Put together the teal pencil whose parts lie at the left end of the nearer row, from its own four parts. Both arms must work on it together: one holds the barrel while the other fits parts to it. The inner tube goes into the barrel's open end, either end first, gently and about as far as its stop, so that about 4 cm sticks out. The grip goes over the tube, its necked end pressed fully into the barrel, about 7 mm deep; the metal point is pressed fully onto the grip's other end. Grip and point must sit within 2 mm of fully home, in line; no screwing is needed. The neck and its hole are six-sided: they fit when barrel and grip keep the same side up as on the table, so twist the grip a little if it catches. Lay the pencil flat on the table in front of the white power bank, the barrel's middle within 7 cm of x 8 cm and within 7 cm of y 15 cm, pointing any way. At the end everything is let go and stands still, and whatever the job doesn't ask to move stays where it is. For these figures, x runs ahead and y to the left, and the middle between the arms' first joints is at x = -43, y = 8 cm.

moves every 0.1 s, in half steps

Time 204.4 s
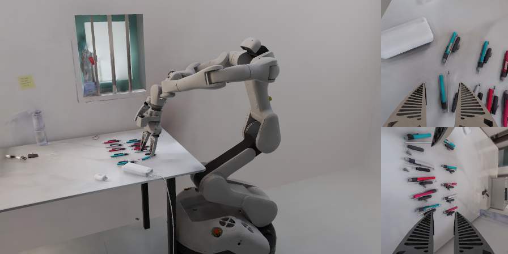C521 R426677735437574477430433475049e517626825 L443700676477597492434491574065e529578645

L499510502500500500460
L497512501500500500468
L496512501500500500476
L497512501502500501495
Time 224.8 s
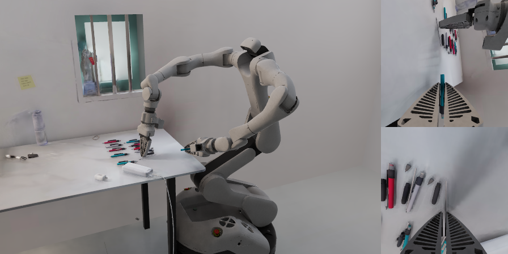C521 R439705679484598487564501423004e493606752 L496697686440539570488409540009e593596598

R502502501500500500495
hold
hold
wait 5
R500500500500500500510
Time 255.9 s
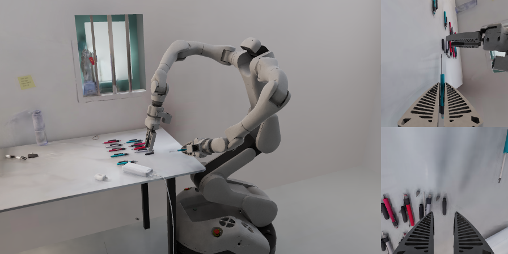C521 R445699691479597490541499409048e486583772 L492697683440539570488409540009e582591599

R504506501
R504506499
R504506499
R502506501
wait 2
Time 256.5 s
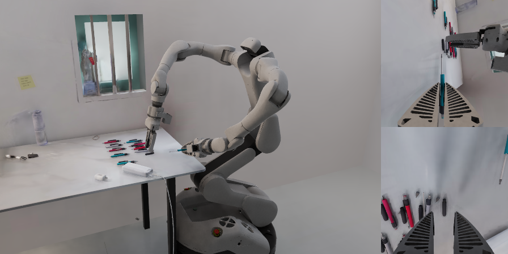C521 R445700691479597490541499409048e486584772 L492697683440539570488409540009e582591599

hold
hold
R500506500501500498473
R502512501501500498473
R504516499500500500486
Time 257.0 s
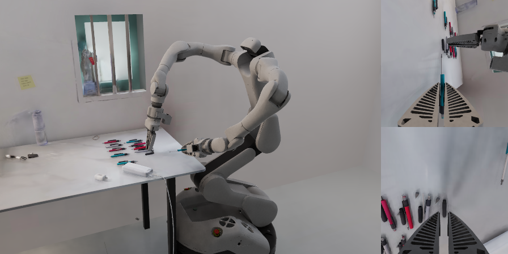C521 R445701691480597490541499409019e486585771 L492697683440539570488409540009e582591599

R503518499
R503516499
R501512498
R499510497
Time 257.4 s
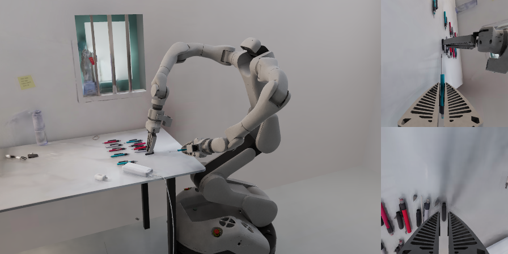C521 R446704691480597490541499409019e486586771 L492697683440539570488409540009e582591599

R498510499
R498510499
R496508499
R496506499
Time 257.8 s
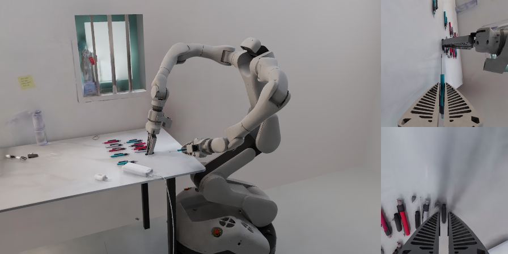C521 R446706691480597490541499409019e486587771 L492697683440539570488409540009e582591599

R498506499
hold
hold
hold
hold
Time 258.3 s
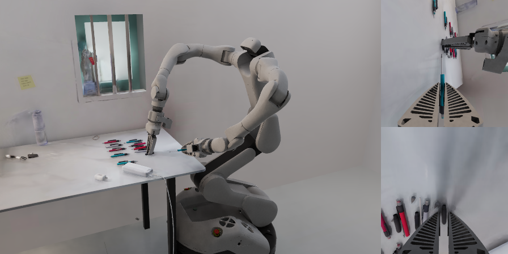C521 R446707691479597490541499409019e486588771 L492697683440539570488409540009e582591599

hold
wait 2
R500500500500500500495
R500500500500500500495
R500500500500500500495
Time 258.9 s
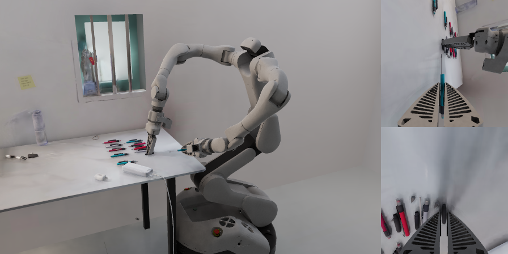C521 R445707691479597490541499409014e486588771 L492697683440539570488409540009e582591599

R500500500500500500495
R500500500500500500495
R500500500500500500495
R500500500500500500495
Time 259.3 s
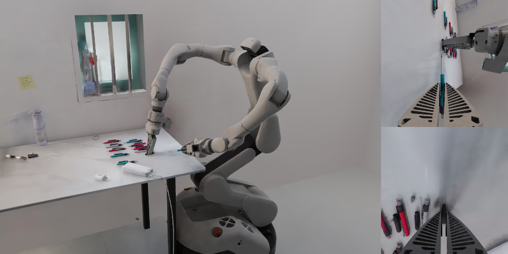C521 R445707691479597490541499409009e486588771 L492697683440539570488409540009e582591599

R500500500500500500495
R500500500500500500495
R500500500500500500508
hold
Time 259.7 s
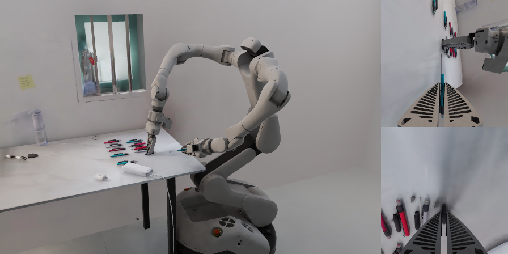C521 R445707691479597490541499409009e486588770 L492697683440539570488409540009e582591599

hold
hold
hold
R504480495501500498490
R508460490501500496491
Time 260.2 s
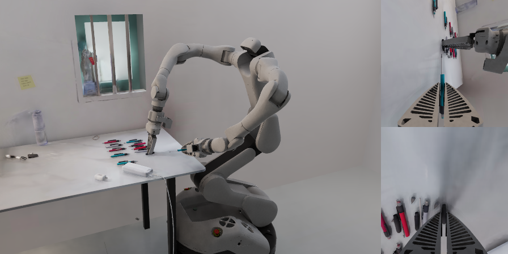C521 R446705691480598490541499409009e487588769 L492697683440539570488409540009e582591599

R524456468505500491492
R536466451507500486492
R547482440508498484492
R549494445508498484492
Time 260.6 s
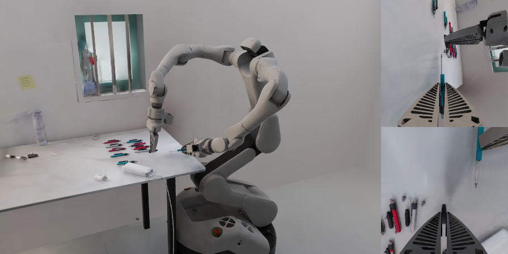C521 R453699682489599495540499408009e489589758 L492697683440539570488409540009e582591599

R543498456507498487492
R538500465504498489492
R537498469503498491492
R533498474503498492492
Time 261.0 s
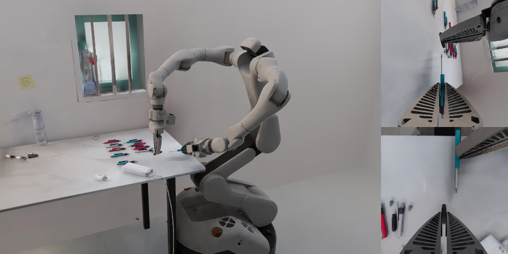C521 R459699675496600498541499409009e493595747 L492697683440539570488409540009e582591599

R527498478503498492492
R523498483502500494492
R517500489
R515500493e501496498
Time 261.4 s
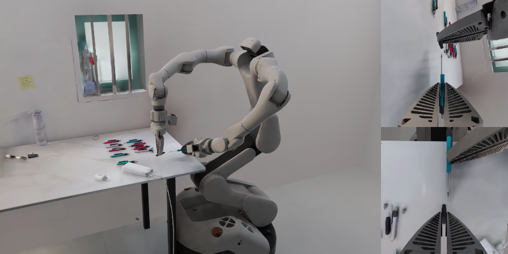C521 R463699672499600499541499409009e496597743 L492697683440539570488409540009e582591599

R515498495e494484506
R514496497
R509490493497500503492
R510492495
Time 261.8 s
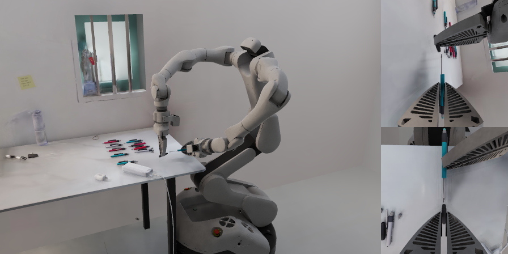C521 R466700671499600498541499409009e494594744 L492697683440539570488409540009e582591599

R503492499
R498492499
R496494499
R496494501
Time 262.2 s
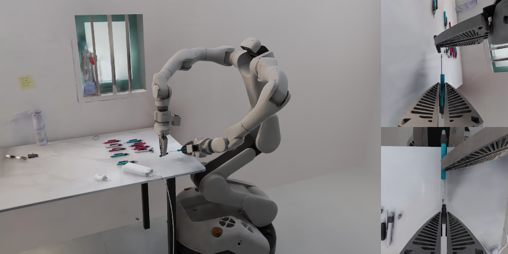C521 R467699671498600498541499409009e494593746 L492697683440539570488409540009e582591599

R496494501
R496494501
R496494499
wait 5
L496500499
L495500496
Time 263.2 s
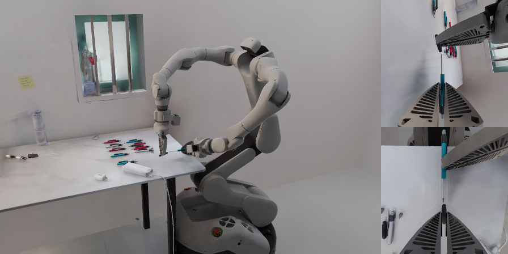C521 R466699671498600498541499409009e493592746 L492697683440539570488409540009e582591599

L491498495
L491498495
L491496497
L491496497e480492503
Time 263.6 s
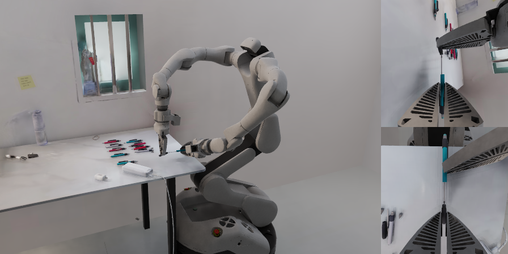C521 R466699671498600498541499409009e493592746 L491697682440539570487409540009e581591599

L491496497e479492505
L485494495
L491498497
L494500498
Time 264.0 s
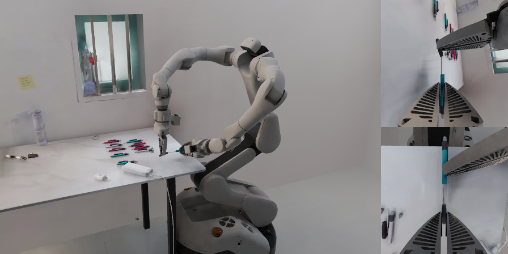C521 R466699671498600498541499409009e493592746 L489697681441539570488409540009e578590599

L494502498
L494502498
L496502499
L496504499
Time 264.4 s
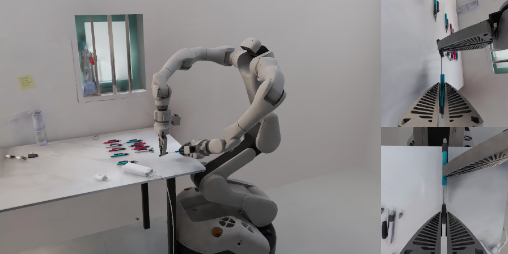C521 R466699671498600498541499409009e493592746 L489698681441539570488409540009e577590600

L496502499e486500503
Le488498504
L496496501
L496496499
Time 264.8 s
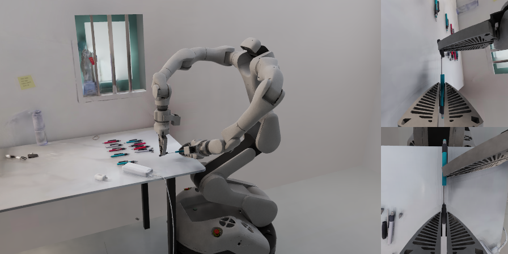C521 R466699671498600498541499409009e493592746 L489698681440539570488409540009e576590600

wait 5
L498498499
L500496500
L500496500
L502496501
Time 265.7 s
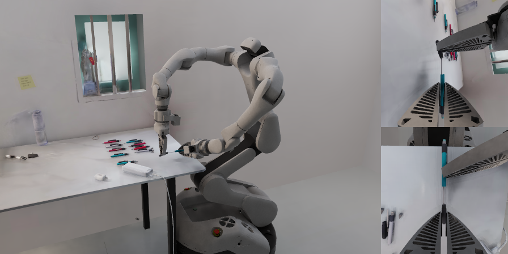C521 R466699671498600498541499409009e493592746 L488697681440539570488409540009e576589600

hold
L503502497
L501506496
L501506496
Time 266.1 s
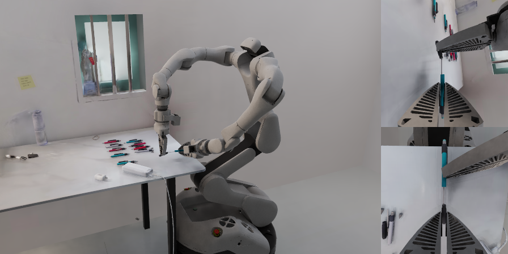C521 R466699671498600498541499409009e493592746 L488697681440539570488409540009e576589600

L501506498
L500506500
L499504502e486500503
Le488498504
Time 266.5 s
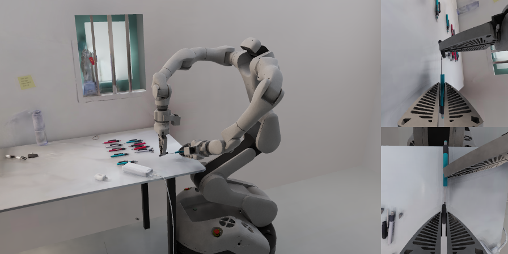C521 R466699671498600498541499409009e493592746 L489699680440539570487409540009e575590600

L495496502
L496496501
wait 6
L500498500
L500496500
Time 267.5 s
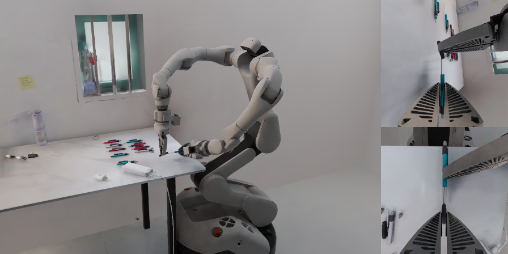C521 R466699671498600498541499409009e493592746 L488698681440539570488409540009e575589601

L501496498
L503496499
L505498498
L507498498
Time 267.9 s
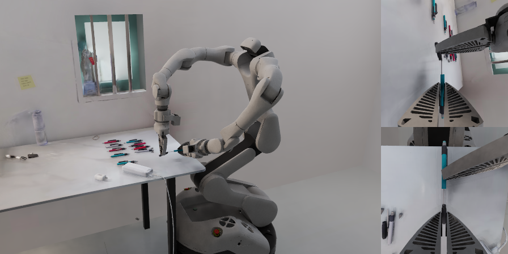C521 R466699671498600498541499409009e493592746 L487697681440538570489409540009e575588600

L507502498
L505506498
L505508498
L503510497
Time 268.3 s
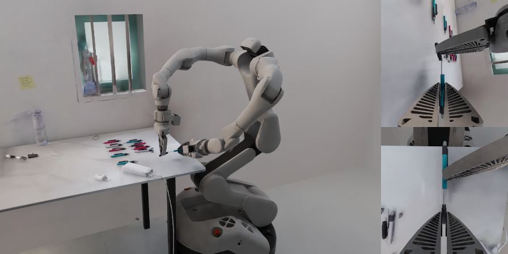C521 R466699671498600498541499409009e493592746 L487697680440539570489409540009e575588600

L503510499
L504510501
L504506501
L504504501
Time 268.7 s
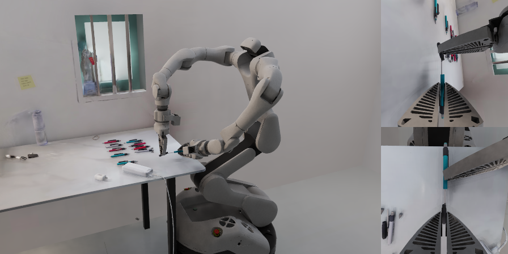C521 R466699671498600498541499409009e493592746 L487698680440539570488409540009e574589601

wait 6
L499498502
L499496502
L499494502
L499494502
L500496500
L500496500
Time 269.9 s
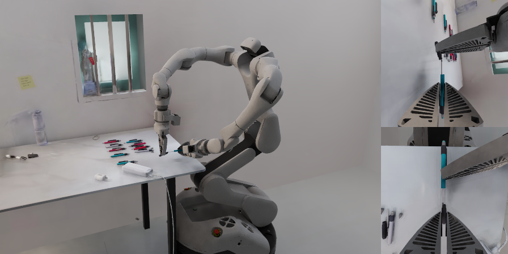C521 R466699671498600498541499409009e493592746 L487697681441539571489409540009e574588601

L499498497
L498500495
L496504492
L496504492
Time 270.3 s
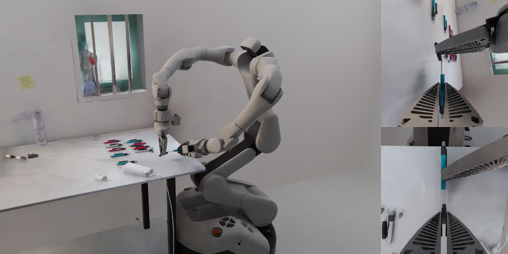C521 R466699671498600498541499409009e493592746 L487697681440539570488409540009e574588601

L498506495
L499506497
L498504499
hold
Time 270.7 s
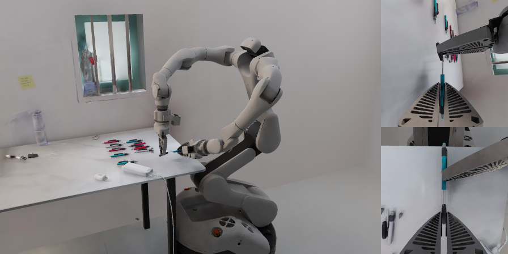C521 R466699671498600498541499409009e493592746 L487698680440539570488409540009e574589601

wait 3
L503502499
L506502500
L509500503
L514500503
L513502498
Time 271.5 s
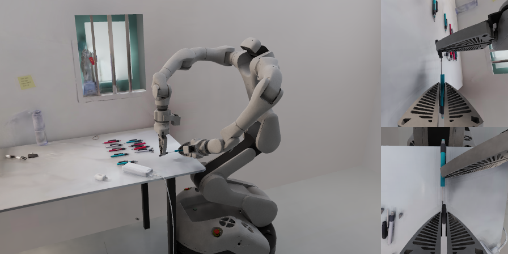C521 R466699671498600498541499409009e493592746 L488697682441539571488409540009e574589601

L511502498
L508500496
L502500494
L501502496
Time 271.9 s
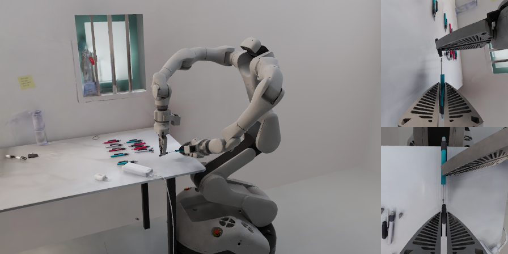C521 R466699671498600498541499409009e493592746 L489697682440539570488409540009e576589600

L501502496
L501502496
L501502496
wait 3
L498498499
L494498498
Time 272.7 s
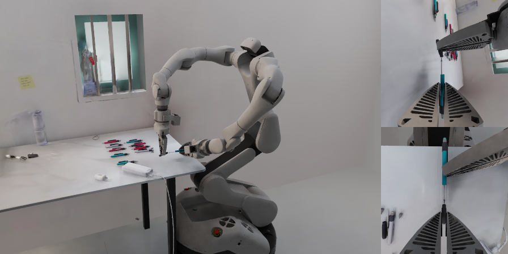C521 R466699671498600498541499409009e493592746 L489697681440539570488409540009e576589600

L492496497
L490496499
L489496500
L491498501
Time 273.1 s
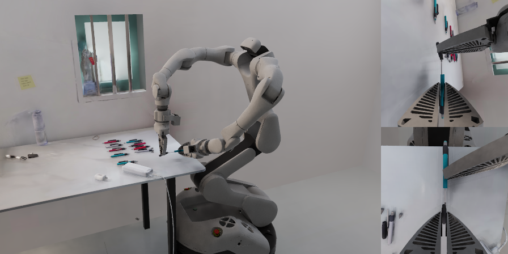C521 R466699671498600498541499409009e493592746 L488697680440539570488409540009e575588600

L493498502
L494498504
L494498504
L494498504
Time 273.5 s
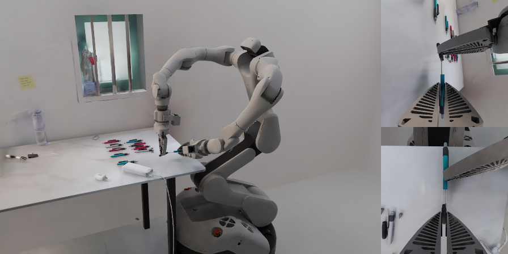C521 R466699671498600498541499409009e493592746 L487697680440539570488409541009e575588600

L495500502
L495502502
L495500502
L494498504
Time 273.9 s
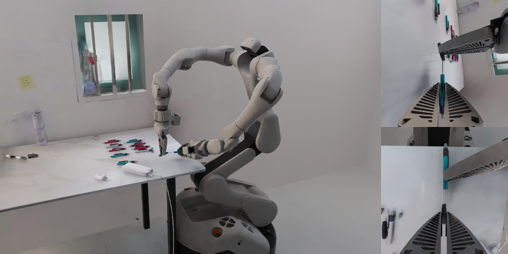C521 R466699671498600498541499409009e493592746 L487698680440539570488409541009e574589601

L494496504
L494496504
L495496502
L495496502
L496498501
L496498501
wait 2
L499498502
L503498503
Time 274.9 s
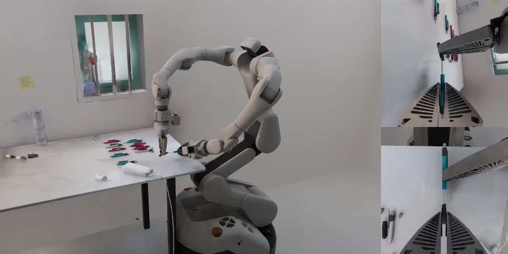C521 R466699671498600498541499409009e493592746 L487698680440539570488409540009e574589601

L507498505
L509500503
L515502501
L515500501
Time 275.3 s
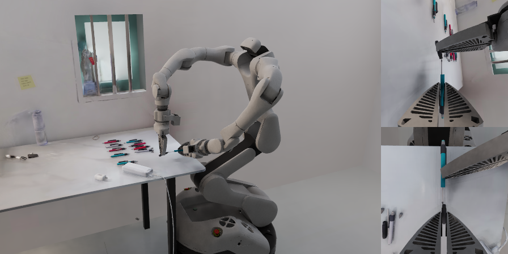C521 R466699671498600498541499409009e493592746 L488697681440539570488409540009e575589601

L512500502
L512500502
L511502500
L507502498
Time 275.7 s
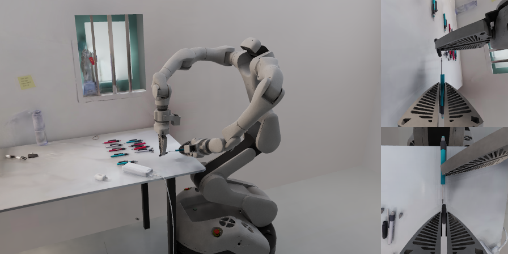C521 R466699671498600498541499409009e493592746 L489697682440538570488409540009e576589600

L505504498
L505504498
L503502499
hold
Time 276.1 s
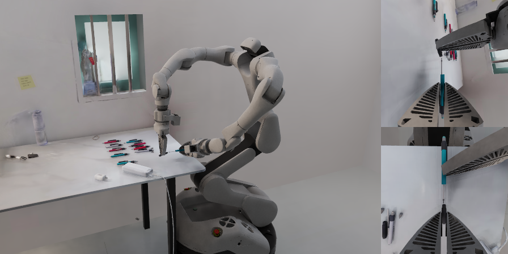C521 R466699671498600498541499409009e493592746 L489697682440539570488409540009e576589600

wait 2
L498500499
L494500498
L491500495
L489496496
L489496500
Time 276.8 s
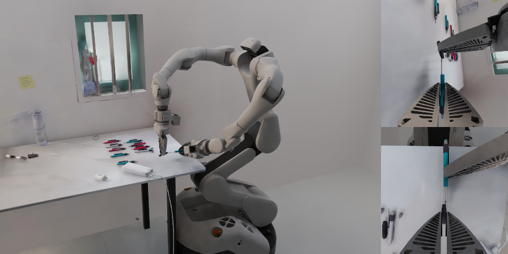C521 R466699671498600498541499409009e493592746 L488697680440539570487409541009e576588600

L489496502
L492496504
L494498504
L495498502
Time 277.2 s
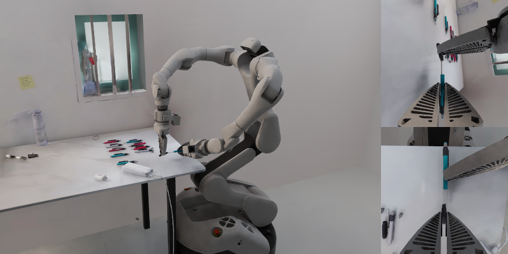C521 R466699671498600498541499409009e493592746 L487697680440539570488409541009e575588600

L495498502
L495502502
L494504504
L494502504
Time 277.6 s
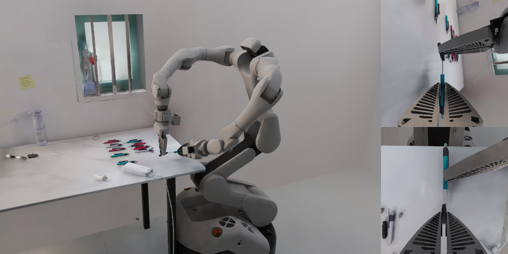C521 R466699671498600498541499409009e493592746 L487698680440539570488409541009e574589601

L495498502
L495496502
L495496502
L495498502
L496498501
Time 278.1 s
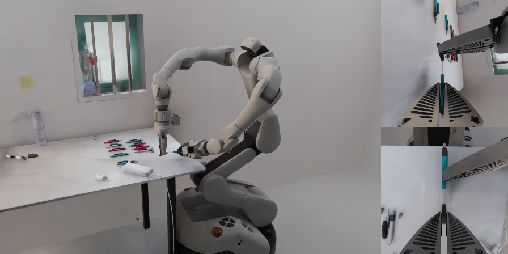C521 R466699671498600498541499409009e493592746 L487698680441539570488409540009e574589601

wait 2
L500498500
L504500501
L508498503
L511498504
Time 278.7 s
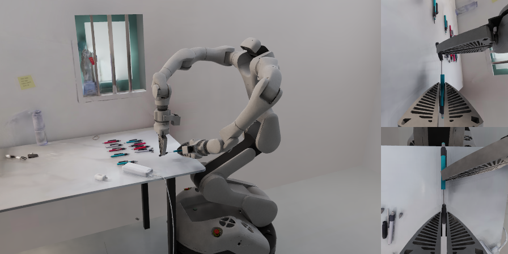C521 R466699671498600498541499409009e493592746 L487697681440538570488409540009e574589601

L514500503
L515502501
L516502502
L516502502
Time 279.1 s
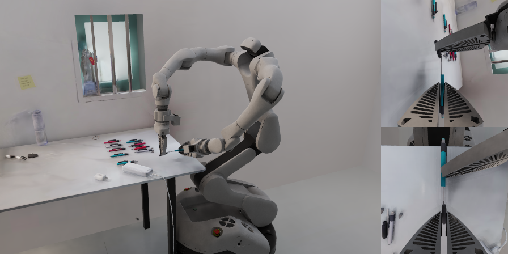C521 R466699671498600498541499409009e493592746 L488697682440538570489409540009e575589600

L513504500
L509504499
L506504500
L506506500
L506506500
L508504501
L506504500
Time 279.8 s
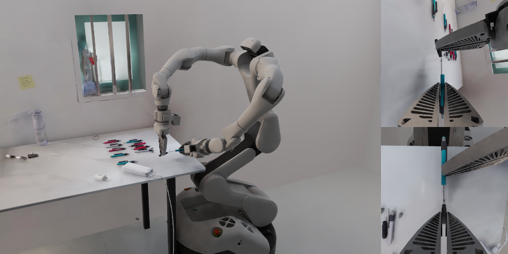C521 R466699671498600498541499409009e493592746 L489697682440539570488409540009e576588600

L504502499
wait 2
L498500499
L494500498
L491500497
L487498500
